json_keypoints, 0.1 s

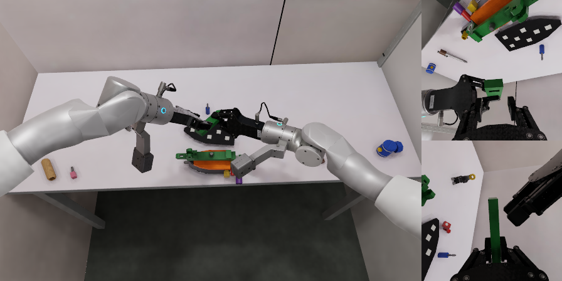R 560 -13 218, 45 87 -22, 22 13 97, 12. L 531 23 249, 33 -54 -77, 66 72 -22, 39. Camera 147 -7 867, 47 1 -88, 0 -100 -1
{"right": {"points": [506.1, -116.7, 244.2, 556.2, -14.7, 202.6, 563.2, -10.5, 233.5]}, "left": {"points": [491.8, 88.1, 342.1, 550.5, 44.1, 242.6, 511.3, 1.7, 255.9]}}

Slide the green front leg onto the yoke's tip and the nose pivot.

{"right": {"points": [503.2, -116.8, 239.0, 556.4, -13.4, 208.0, 561.3, -12.1, 227.3]}, "left": {"points": [492.1, 87.2, 338.2, 550.6, 43.2, 238.5, 511.1, 0.6, 251.9]}}
